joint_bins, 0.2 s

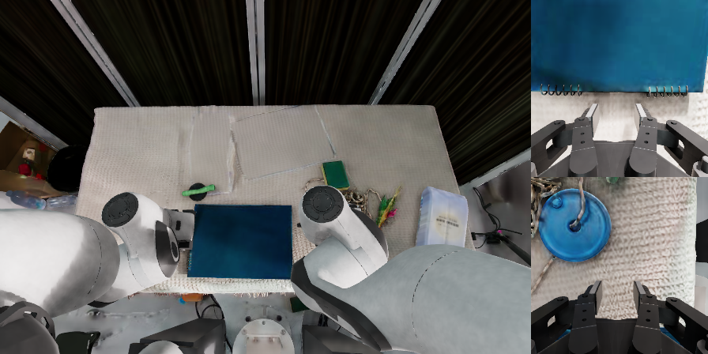R joints 37 0 -18 -159 -23 155 83, 346 -140 70, 1 -17 -99, -100 -6 0, 36. L joints 3 6 -8 -167 -29 173 67, 325 251 26, 1 -7 -100, -100 -5 0, 41. Camera 195 5 869, 37 2 -93, 6 -100 0

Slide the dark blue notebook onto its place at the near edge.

128 128 128 128 128 128 128 107 128 128 128 128 128 128 128 123
